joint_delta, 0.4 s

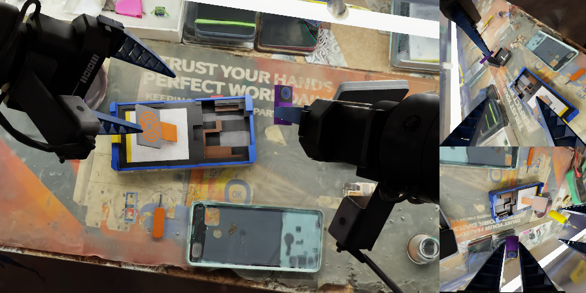R joints -99 -88 77 -122 64 -45 -42, 378 -64 151, 24 61 -75, -19 79 58, 19. L joints -78 84 -61 -103 -35 -59 18, 370 88 156, -1 -80 -60, -73 41 -54, 69. Camera 206 -12 789, 19 3 -98, 14 -99 0

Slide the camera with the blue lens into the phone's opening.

R540497468476431613471488 L655520604537659488838484
